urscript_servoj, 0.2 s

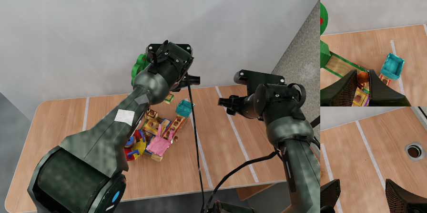R joints -19 67 -51 -4 48 4, 273 -251 198, 50 -18 -85, -35 -94 0, 59. L joints -37 92 -83 16 61 -34, 357 -29 236, 50 -5 -86, -10 -99 -1, 16. Camera -31 33 657, 59 -6 -80, -10 -100 0
servoj([-0.3357, 1.1653, -0.8883, -0.0618, 0.8362, 0.0663]) # right
rq_move(103) # right
servoj([-0.6422, 1.6094, -1.4551, 0.2834, 1.0596, -0.5993]) # left
rq_move(215) # left

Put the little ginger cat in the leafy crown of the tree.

servoj([-0.6413, 1.6087, -1.4297, 0.2849, 1.0360, -0.6035]) # left
rq_move(255) # left
